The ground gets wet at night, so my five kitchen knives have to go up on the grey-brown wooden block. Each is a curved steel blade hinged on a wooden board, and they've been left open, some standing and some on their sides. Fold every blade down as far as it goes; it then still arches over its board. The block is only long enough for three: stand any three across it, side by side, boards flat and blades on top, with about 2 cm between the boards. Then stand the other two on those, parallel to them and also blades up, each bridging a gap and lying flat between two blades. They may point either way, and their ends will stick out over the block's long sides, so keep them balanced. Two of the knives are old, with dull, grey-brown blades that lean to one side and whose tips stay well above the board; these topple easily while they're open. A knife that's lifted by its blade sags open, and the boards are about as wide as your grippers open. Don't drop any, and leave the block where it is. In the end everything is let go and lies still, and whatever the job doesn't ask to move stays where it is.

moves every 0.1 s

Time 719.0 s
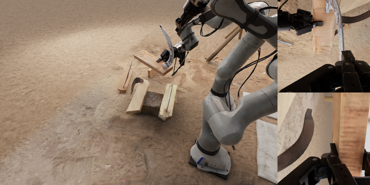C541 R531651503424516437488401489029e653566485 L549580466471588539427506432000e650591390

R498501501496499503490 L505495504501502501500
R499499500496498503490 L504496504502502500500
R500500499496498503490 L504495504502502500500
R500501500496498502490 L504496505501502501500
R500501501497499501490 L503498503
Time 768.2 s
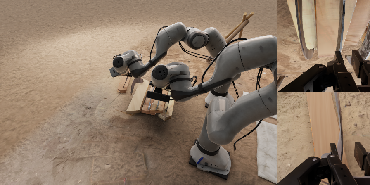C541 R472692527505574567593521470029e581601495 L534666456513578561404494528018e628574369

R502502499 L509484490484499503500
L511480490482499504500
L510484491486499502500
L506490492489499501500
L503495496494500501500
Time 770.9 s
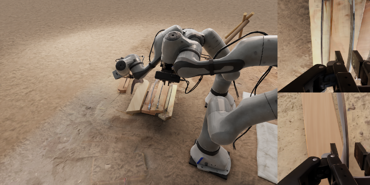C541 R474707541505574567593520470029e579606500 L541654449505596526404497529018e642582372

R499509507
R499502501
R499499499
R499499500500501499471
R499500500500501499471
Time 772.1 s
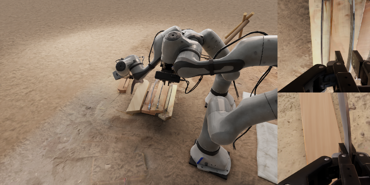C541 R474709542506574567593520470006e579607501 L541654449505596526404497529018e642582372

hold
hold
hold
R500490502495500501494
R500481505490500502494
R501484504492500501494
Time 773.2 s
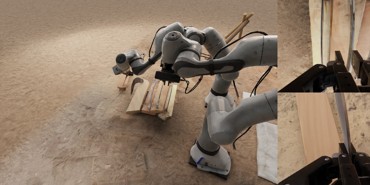C541 R474704543505580560593518468005e582603505 L541654449505596526404497529018e642582372

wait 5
R500488505492500502495
R500475509485501503495
R500467514481501504495
R500472512482500503495
R499478509482500503495
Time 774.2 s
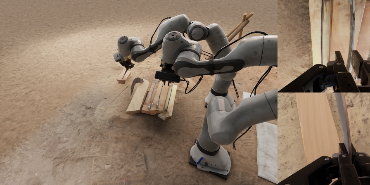C541 R474691548502593537591514462005e589597512 L541654449505596526404497529018e642582372

R499477512482500503495
R500477514482500503495
R500478514482500503495
R500478515482500504495
R499479517482500504495
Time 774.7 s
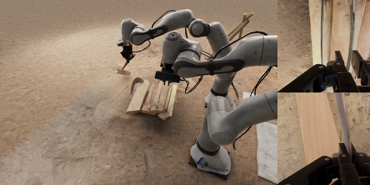C541 R476680555497600509590506458005e593597521 L541654449505596526404497529018e642582372

R499465505489500503495
R499450492497501501495
R500452481501509500495
R503466483499517500495
R503479491499519501495
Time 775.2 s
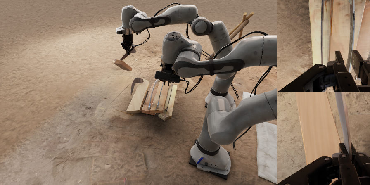C541 R477659551496600501581504442005e596592518 L541654449505596526404497529018e642582372

R502477490500519502495
R503471481500519501495
R505472478500519501495
R505476481500519501495
R504475481500519501495
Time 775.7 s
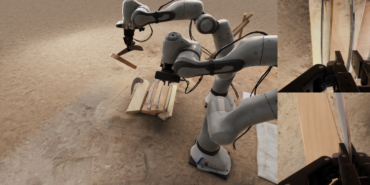C541 R480646541495600503555505417005e600586512 L541654449505596526404497529018e642582372

R505475478500518501495
R504476476500518501495
R505477475500519501495
R506477475500519501495
R505477475500519501495
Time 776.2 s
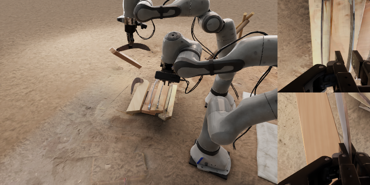C541 R483633527496600505522506403005e604581505 L541654449505596526404497529018e642582372

R505478474500519501495
R505480474500519501495
R504479474500518501495
R505480474500518501495
R504481474500519501495
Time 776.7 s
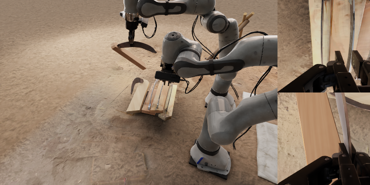C541 R487623512498600507486506401005e606578499 L541654449505596526404497529018e642582372

R504483474500519501495
R503483474500519500495
R502484475500519500495
R502486476501518500495
R501487477501518501495
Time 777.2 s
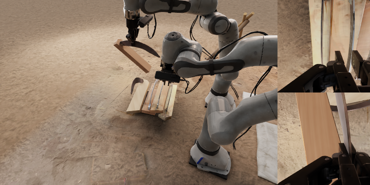C541 R490616499501600508455507411005e604579495 L541654449505596526404497529018e642582372

R502487477501519501495
R501489478500519501495
R500492479500519500495
R499493480500519500495
R500492480501518500495
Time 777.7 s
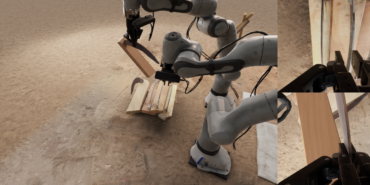C541 R492610485504600508423508436005e600581490 L541654449505596526404497529018e642582372

R500494481501518501495
R500497482501519501495
R499500483500519500495
R499499482499518500495
R499501483499518500495
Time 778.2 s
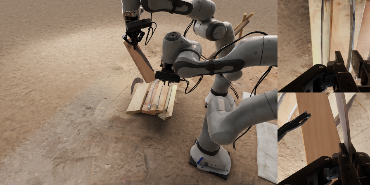C541 R493610475507599508406509467005e596584486 L541654449505596526404497529018e642582372

R499504486500519500495
R499506487500519500495
R498506486500519501495
R499508488500519501495
R499512490500518500495
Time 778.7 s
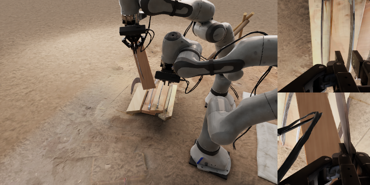C541 R494613468510599506400509504005e595585483 L541654449505596526404497529018e642582372

R499515491499518500495
R498514491499519501495
R499514494499517501495
R500514497500514500495
R498514498500511500495
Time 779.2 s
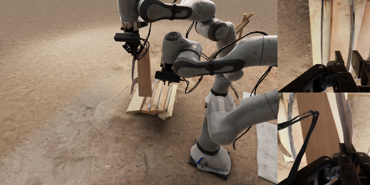C541 R494621465511599503406510534005e598583484 L541654449505596526404497529018e642582372

R498507498499506501495
R499504498499505501495
R500504500499506500495
R498508499499506500495
R496508499499506501495
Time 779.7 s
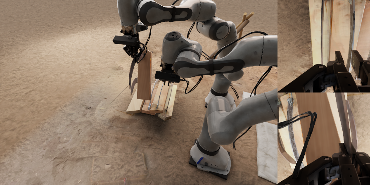C541 R494625465512599502411510544005e600582484 L541654449505596526404497529018e642582372

R498507499499506501495
R500506499499506500495
R499503499499504500495
R497501500
R497499500
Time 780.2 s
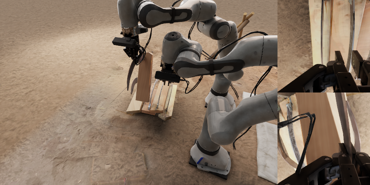C541 R494627464512599501414510550005e601581484 L541654449505596526404497529018e642582372

R498499500
R498499499
R498499500
R498500500
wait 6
R501514504499501502495
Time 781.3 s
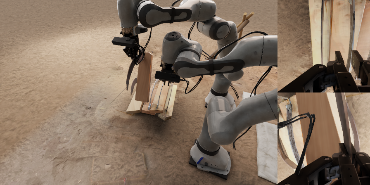C541 R494627464511599500414510550005e601581485 L541654449505596526404497529018e642582372

R502529508497501504495
R503535511497502505495
R505531513495502505495
R505528513493501505495
R505520512494501503495
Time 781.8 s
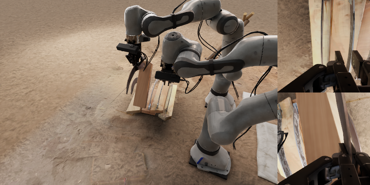C541 R495643470504600491415508552005e612574488 L541654449505596526404497529018e642582372

R506519515493501503495
R506518514490500503495
R509524525487501504495
R510524528486501504495
R506514515490501504495
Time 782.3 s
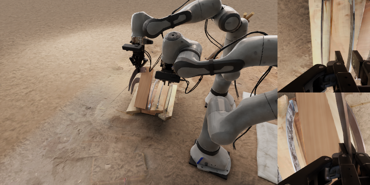C541 R498654481498596471415513551005e618572492 L541654449505596526404497529018e642582372

R507515514490501504495
R507519515487500504495
R507519517489501503495
R506519517490501503495
R505519512489501504495
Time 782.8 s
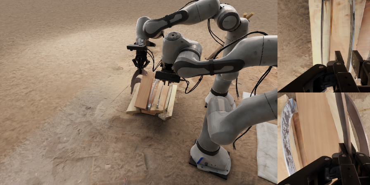C541 R501663488492588453414518548005e619571495 L541654449505596526404497529018e642582372

R506519513489501503495
R504517514492501503495
R503514506493500502495
R504516507492501502495
R503512507494501501495
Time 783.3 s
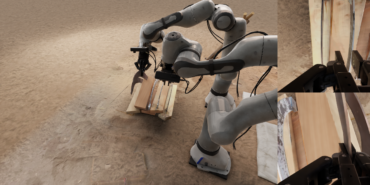C541 R503671494488579440414522546005e617573499 L541654449505596526404497529018e642582372

R503508504496500501495
R503507503497500501495
R503509503496501501495
R503508503497501500495
R502507502
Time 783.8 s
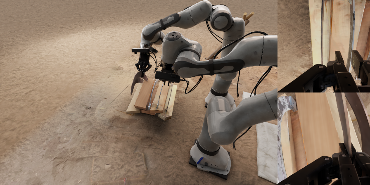C541 R504674495486575436414523545005e615574501 L541654449505596526404497529018e642582372

R502508502
R502508502501500499495
R502508501
R501506501
R501504501
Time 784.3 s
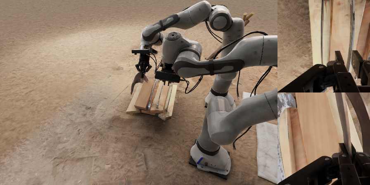C541 R504676496487575436413523545005e614574501 L541654449505596526404497529018e642582372

R501504501
R501503501
R501503501
R501503501
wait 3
R500500500500500500514
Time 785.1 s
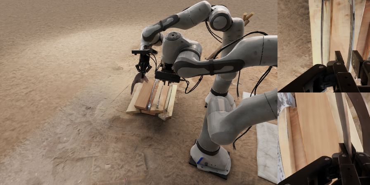C541 R504677496487576436414523545005e614574501 L541654449505596526404497529018e642582372

R500499499500499500513
R500499499500499500512
R500499498
R502487505
R504476513
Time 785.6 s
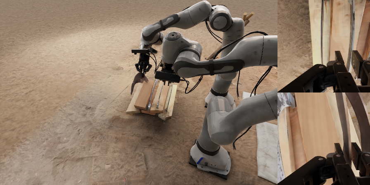C541 R504674497487576436414523545017e615574501 L541654449505596526404497529018e642582372

R507462519502499499506
R509459518505499499506
R509468513511499498512
R511480512515498497507
R511488511516497497515
